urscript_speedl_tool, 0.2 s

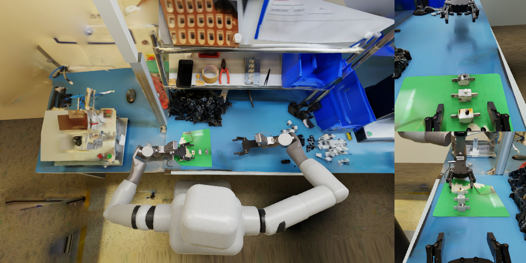R 207 1104 276, -94 35 -5, -6 0 100, 69. L -38 1161 262, 94 34 6, 6 0 -100, 69. Camera 1203, -1 95 32, 100 1 0

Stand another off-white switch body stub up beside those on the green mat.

speedl(in_tool([0.000, 0.000, 0.000, 0.00, 0.00, 0.00]), a=5) # right
rq_move(2) # right
speedl(in_tool([0.001, -0.002, -0.003, 0.00, 0.00, 0.00]), a=5) # left
rq_move(0) # left
